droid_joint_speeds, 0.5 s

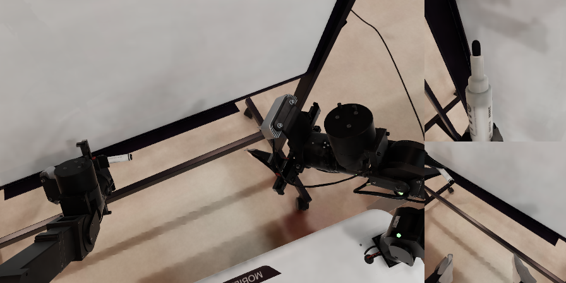R joints 36 52 33 -10 -2 -3, 249 -103 169, 65 56 -51, 66 -75 0, 49. L joints -16 94 32 24 -4 -91, 383 199 30, 75 -15 -64, 62 -13 77, 14. Camera 27 72 763, 39 -14 -91, -36 -93 -1

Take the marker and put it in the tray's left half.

[0.00, -0.02, -0.01, 0.00, -0.01, 0.00, 0.44, 0.23, 0.22, 0.09, 0.04, -0.02, -0.03, 1.00]
